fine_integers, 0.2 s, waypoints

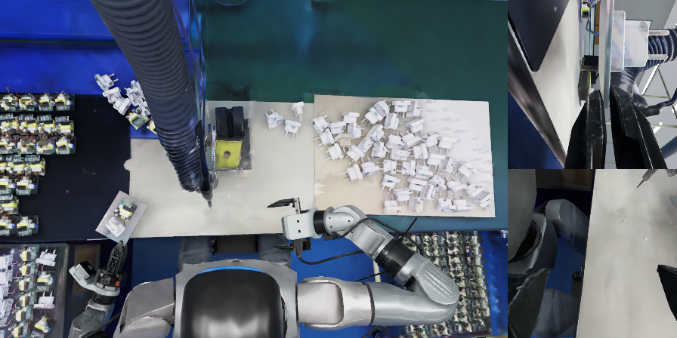R 115 -91 117, -9 79 -61, 99 10 0, 82. L 72 268 50, 96 -29 -2, 3 3 100, 3. Camera 151 9 851, 13 -7 -99, -1 -100 7
11487,-9078,11660,-15737,-17443,-7675,8193,7165,26840,4993,13300,10246,9522,335

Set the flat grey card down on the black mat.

11506,-9103,11637,-15744,-17455,-7627,8220,9641,30687,3496,12509,13237,11677,0
